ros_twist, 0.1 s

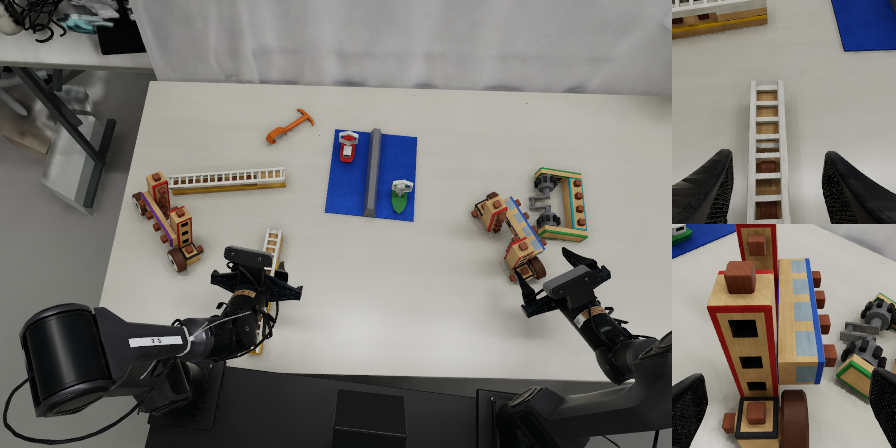R 288 -350 97, 82 31 -48, 48 -83 28, 93. L 228 183 93, 73 -4 -68, -7 -100 -2, 51. Camera -38 35 950, 39 3 -92, 11 -99 2

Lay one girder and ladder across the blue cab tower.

right_twist: {linear: {x: 0.000, y: 0.000, z: 0.000}, angular: {x: 0.00, y: 0.00, z: 0.00}}
right_gripper: {position: 0.094}
left_twist: {linear: {x: 0.023, y: 0.011, z: -0.044}, angular: {x: -0.01, y: 0.04, z: 0.06}}
left_gripper: {position: 0.052}
